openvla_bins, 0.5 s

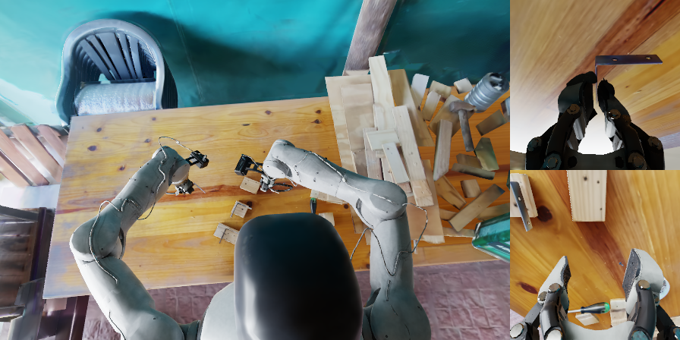R 44 44 1173, -14 32 94, 38 -86 35, 66. L -257 74 1190, 2 37 93, 75 61 -26, 2. Camera 1180, -2 -38 -92

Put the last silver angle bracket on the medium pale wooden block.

165 131 115 128 127 128 140 184 123 130 127 119 107 0
